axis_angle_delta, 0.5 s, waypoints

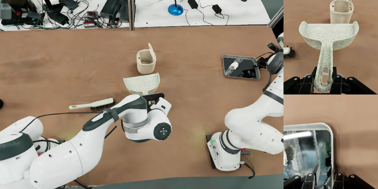R 552 -921 21, 6 43 -90, -12 -89 -44, 33. L 194 -72 230, 64 8 -77, 14 -99 2, 28. Camera -173 -12 1133, 43 -3 -90, -4 -100 1

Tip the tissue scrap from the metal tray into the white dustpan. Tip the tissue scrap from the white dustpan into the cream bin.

right position: -0.2 -1.3 -0.3; rotation: -0.35 0.14 -0.93 0.4; gripper: 2.5
left position: -3.5 -7.3 -2.2; rotation: 0.00 -0.21 -0.98 8.3; gripper: 0.0
